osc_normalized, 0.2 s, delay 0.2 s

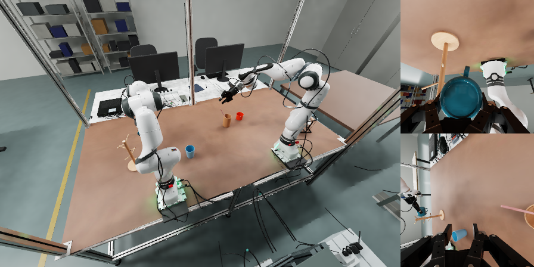R 473 -114 328, 9 74 -66, 1 -67 -75, 46. L 405 599 270, -81 25 -53, -31 -95 3, 72. Camera -558 478 1093, 66 -25 -71, -35 -94 0

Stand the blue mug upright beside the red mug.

[-0.020, 0.086, 0.047, 0.073, 0.000, -0.022, -0.01, 0.007, -0.125, 0.130, -0.011, 0.024, 0.131, 0.28]
